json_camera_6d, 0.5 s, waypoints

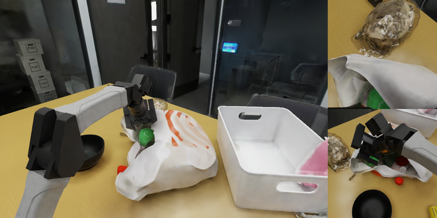R -85 77 754, 2 35 94, 98 -21 5, 74. Camera 510, -2 -89 -46
{"arm": {"position": [-0.085, 0.077, 0.754], "rotation": [-0.214, -0.913, 0.347, 0.977, -0.209, 0.052], "gripper": 0.074}}

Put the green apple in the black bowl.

{"arm": {"position": [-0.079, 0.096, 0.766], "rotation": [-0.190, -0.906, 0.379, 0.981, -0.190, 0.037], "gripper": 0.074}}
